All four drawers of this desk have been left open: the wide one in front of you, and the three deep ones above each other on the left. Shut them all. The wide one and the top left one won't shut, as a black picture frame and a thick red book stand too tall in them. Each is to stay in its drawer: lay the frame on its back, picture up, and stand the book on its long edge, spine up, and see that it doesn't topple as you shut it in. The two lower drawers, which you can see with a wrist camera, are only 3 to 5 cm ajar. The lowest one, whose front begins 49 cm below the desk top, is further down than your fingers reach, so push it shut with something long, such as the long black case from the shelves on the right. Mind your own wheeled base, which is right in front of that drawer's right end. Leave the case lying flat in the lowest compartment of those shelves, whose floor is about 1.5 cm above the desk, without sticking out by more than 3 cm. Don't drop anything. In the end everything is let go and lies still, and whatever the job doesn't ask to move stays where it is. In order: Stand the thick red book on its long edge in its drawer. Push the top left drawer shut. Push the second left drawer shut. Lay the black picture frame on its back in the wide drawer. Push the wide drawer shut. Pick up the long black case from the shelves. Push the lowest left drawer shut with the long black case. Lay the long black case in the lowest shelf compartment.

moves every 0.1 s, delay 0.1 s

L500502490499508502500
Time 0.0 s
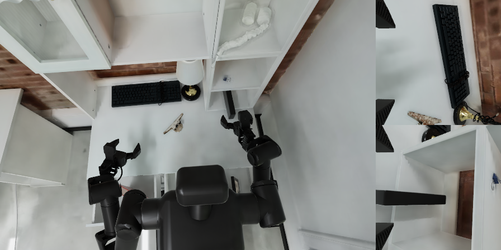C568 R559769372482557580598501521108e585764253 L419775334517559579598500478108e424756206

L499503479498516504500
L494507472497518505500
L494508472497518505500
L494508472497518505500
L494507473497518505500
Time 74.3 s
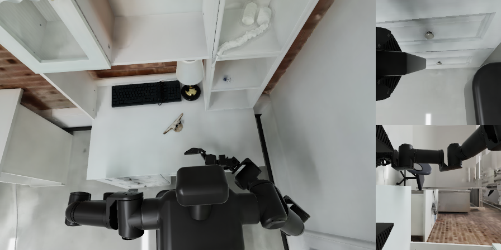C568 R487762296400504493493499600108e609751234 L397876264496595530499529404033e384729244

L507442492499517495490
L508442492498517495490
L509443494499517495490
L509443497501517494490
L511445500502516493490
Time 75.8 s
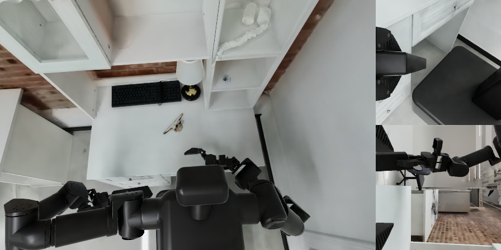C568 R487762296400504493493499600108e609751234 L418795262559578519444557440033e381666232

L518459513507513490490e506485506
L520464513507512491490
L520467515507511491490
L521470518508510492490
L522474520508510492490
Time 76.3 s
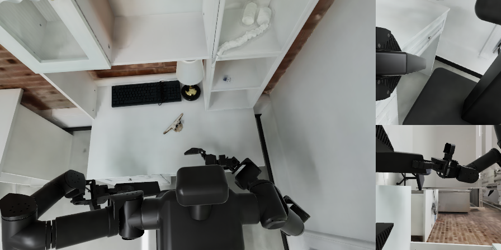C568 R487762296400504493493499600108e609751234 L428776268575564513445573459033e383662233

L524478521508508492490
L524482523508507493490
L525485524508507493490
L526486525509506493490
L526487526509505493490e494513509
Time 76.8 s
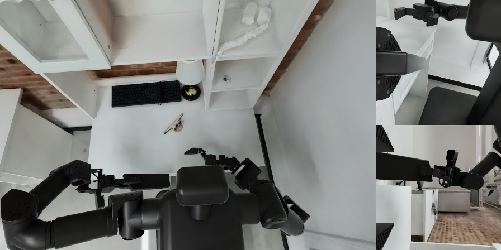C568 R487762296400504493493499600108e609751234 L440767278584553509451583476033e381666234

L525487526509505493490
L526487525508506493490
L526488524508505494490
L526490522507504495490
L527492519506504495490
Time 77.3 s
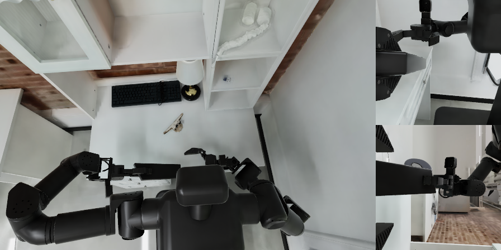C568 R487762296400504493493499600108e609751234 L454761289591542507459591492033e377675239

L531495515504503496490
L532498511503501498490
L532499506
L528500504
L523500503
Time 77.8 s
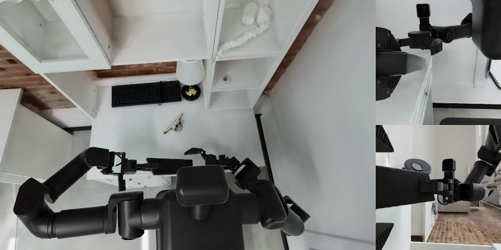C568 R487762296400504493493499600108e609751234 L468760294592538506462592497033e375685243

L513500503
L511500502
L512500503
L513499502
L510499503
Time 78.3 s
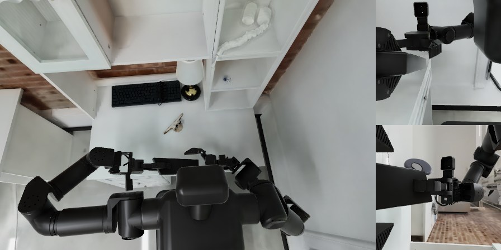C568 R487762296400504493493499600108e609751234 L475761294592538506462592497033e375691244

L508499503
L508499503
L507500502
L508499502
L506499503
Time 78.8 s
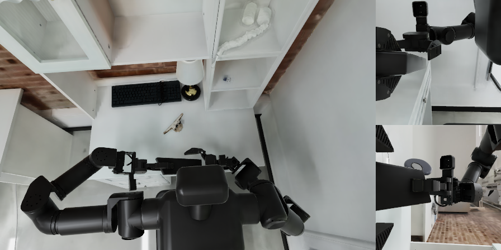C568 R487762296400504493493499600108e609751234 L479761295592538505462592498033e375694245

L503499503
L501499502
L500499502
L500499502
L501499502
L501499502
L501499502
L500499502
L500499502
L500500502
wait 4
R500500500500500500460
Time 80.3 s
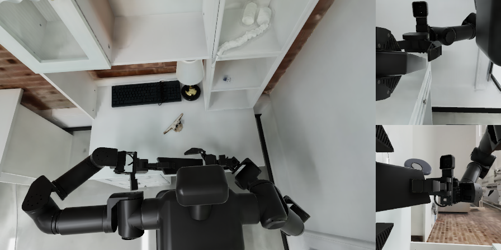C568 R487762296400504493493499600108e609751234 L480761295592538506462593498033e375695245

R500500500500500500460
R500500500500500500460
R500500500500500500467
R500500500500500500483
R500500500500500500482
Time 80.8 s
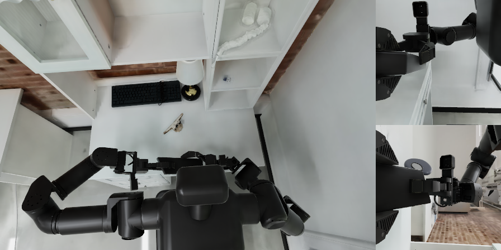C568 R487762296400504494493499600076e609751234 L480761295592538506462593498033e375695245

R500500500500500500482
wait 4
L500499500500500500540
L500499500500500500540
L500501500500500500540
R500498500 L499502499500500501540
